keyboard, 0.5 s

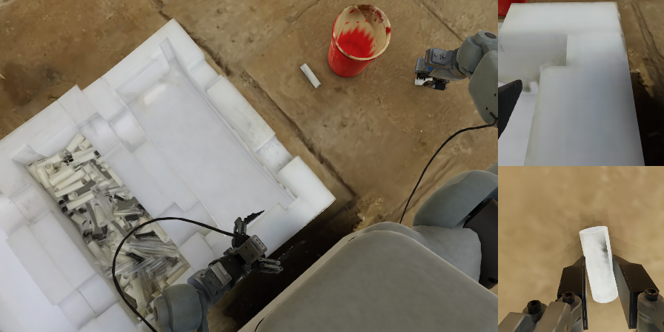R 513 1311 543, -5 98 19, 17 -18 97, 20. L 68 1097 98, 68 46 57, 64 0 -76, 101. Camera 1331, 0 98 22, 100 0 0

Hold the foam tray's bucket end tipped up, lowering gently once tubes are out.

R> d2 r35 s3 x20
